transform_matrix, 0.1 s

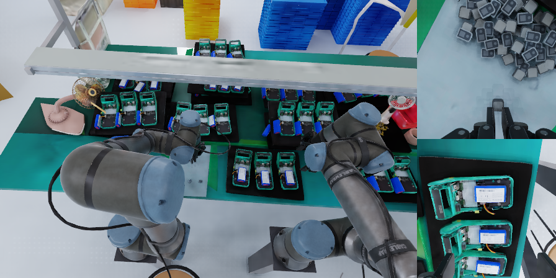R 292 -315 211, 0 26 -97, -100 -2 0, 87. L 356 121 37, 0 0 -100, 57 -82 0, 11. Camera -159 47 1005, 55 1 -83, 5 -100 3
right matrix: 0.016 -1.000 0.001 0.292 -0.966 -0.016 0.259 -0.315 -0.259 -0.005 -0.966 0.211; gripper: 0.087
left matrix: 0.821 0.571 -0.004 0.356 0.571 -0.821 -0.002 0.121 -0.004 -0.001 -1.000 0.037; gripper: 0.011

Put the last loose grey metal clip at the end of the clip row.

right matrix: 0.017 -1.000 0.000 0.292 -0.966 -0.016 0.258 -0.314 -0.258 -0.005 -0.966 0.211
left matrix: 0.821 0.571 -0.001 0.295 0.571 -0.821 -0.002 0.151 -0.002 0.001 -1.000 0.038; gripper: 0.000
